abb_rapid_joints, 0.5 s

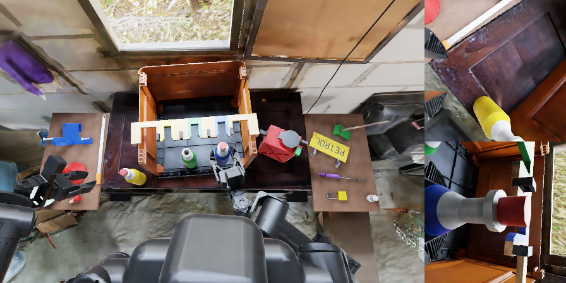R joints 10 -32 42 -145 -28 38 -43, 361 -27 200, 89 29 -35, 31 -95 1, 55. L joints 78 57 68 -124 38 41 -50, 257 475 157, 30 -34 -89, -62 -78 9, 44. Camera 150 -1 1049, 28 1 -96, 0 -100 -1
T_ROB_R: MoveAbsJ [9.8,-32.4,41.9,-144.9,-28.2,37.7,-42.9], vmax, fine, tool0;
T_ROB_R: g_MoveTo 54.8;
T_ROB_L: MoveAbsJ [78.4,57.3,68.4,-124.5,37.7,41.2,-49.8], vmax, fine, tool0;
T_ROB_L: g_MoveTo 44.2;

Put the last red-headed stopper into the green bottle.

T_ROB_R: MoveAbsJ [8.7,-28.8,41.0,-145.4,-29.4,40.7,-45.7], vmax, fine, tool0;
T_ROB_R: g_MoveTo 14.3;
T_ROB_L: MoveAbsJ [91.1,67.0,65.5,-110.3,9.2,21.4,-58.6], vmax, fine, tool0;
T_ROB_L: g_MoveTo 50.0;
